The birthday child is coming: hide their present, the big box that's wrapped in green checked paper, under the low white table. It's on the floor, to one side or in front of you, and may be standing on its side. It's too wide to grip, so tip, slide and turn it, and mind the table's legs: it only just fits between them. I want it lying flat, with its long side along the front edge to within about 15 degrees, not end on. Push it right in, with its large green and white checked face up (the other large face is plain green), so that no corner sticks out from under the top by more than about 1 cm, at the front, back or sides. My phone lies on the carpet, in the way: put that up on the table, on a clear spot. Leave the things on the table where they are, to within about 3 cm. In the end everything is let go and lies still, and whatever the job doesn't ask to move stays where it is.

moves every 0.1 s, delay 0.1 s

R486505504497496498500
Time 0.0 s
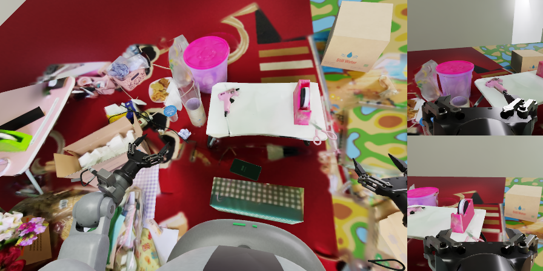C559 R595654308492528596600502508097e556636158 L430651337541526587590501457096e403627181

R472511508495492496500
R466510510495490495500e531493498
R466510510494489495500e536492499
R465512509493488495500
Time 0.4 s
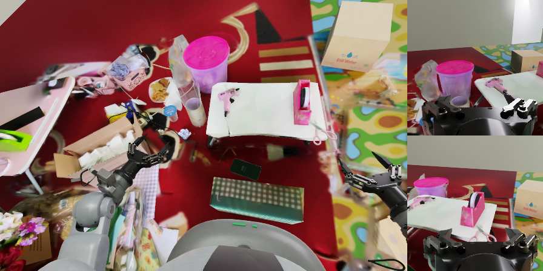C559 R586659311484535592598497518097e562635158 L430651337541526587590501457096e403627181

R466511510494489495500
R466511510495489495500
R465511510494489496500
R466511509494490496500
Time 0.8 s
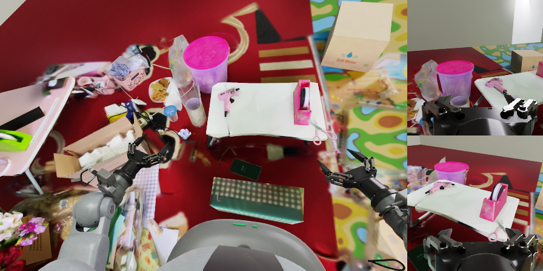C559 R572664314473545585594493533097e572635162 L430651337541526587590501457096e403627181

R466511509494490495500
R465513509494489495500e527501523
R466512509494489495500e526501526
R468514508493490495500
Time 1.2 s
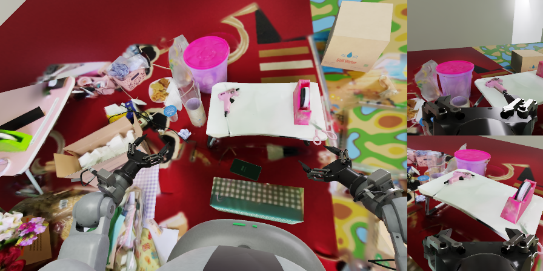C559 R559669318465554576588491547097e582636171 L430651337541526587590501457096e403627181

R466513508494489495500
R467514508494489495500
R468515507493490495500
R468515508494490495500
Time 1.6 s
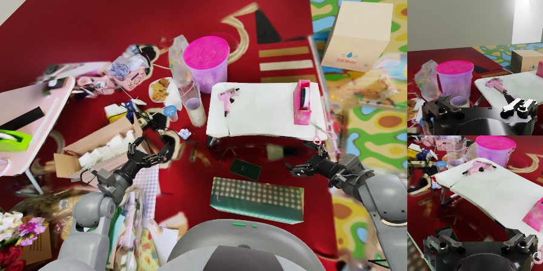C559 R546674322459564565579490560097e587638184 L430651337541526587590501457096e403627181

R468515507494490496500
R468518507492490496500e435535534
R462515512492491499500e452524539
R467512513495492499500
